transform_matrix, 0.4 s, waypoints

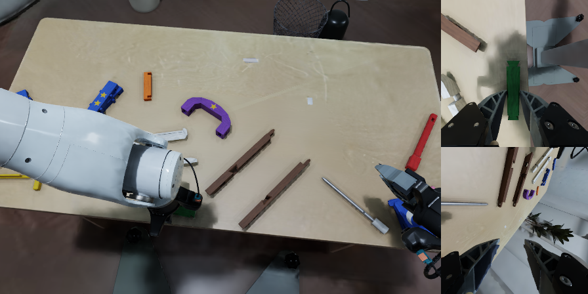R 434 -338 176, 67 57 -48, 7 59 80, 43. L 332 80 24, 0 0 -100, -100 2 0, 21. Camera 181 -62 745, 41 7 -91, 17 -99 0
right matrix: -0.738 0.073 0.671 0.434 0.574 0.592 0.566 -0.338 -0.356 0.802 -0.479 0.176; gripper: 0.043
left matrix: -0.020 -1.000 0.003 0.332 -1.000 0.020 0.004 0.080 -0.004 -0.003 -1.000 0.024; gripper: 0.021

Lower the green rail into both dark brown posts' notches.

right matrix: -0.738 0.074 0.671 0.434 0.574 0.592 0.566 -0.338 -0.356 0.802 -0.479 0.176; gripper: 0.044
left matrix: -0.168 -0.986 0.003 0.354 -0.986 0.168 0.003 0.038 -0.003 -0.003 -1.000 0.059; gripper: 0.000
